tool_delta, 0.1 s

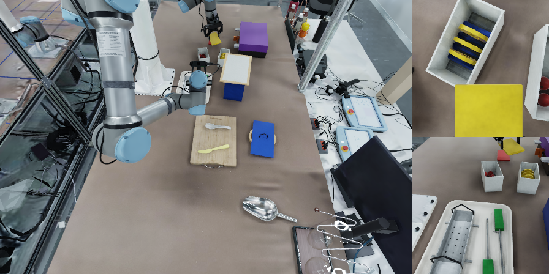R -33 818 928, -2 71 70, 100 1 2, 45. L 66 868 1477, 14 99 6, -96 15 -25, 70. Camera 994, 1 82 57, 100 -1 0

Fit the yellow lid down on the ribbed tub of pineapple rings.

R500500500500500500499 L582469519506497539460
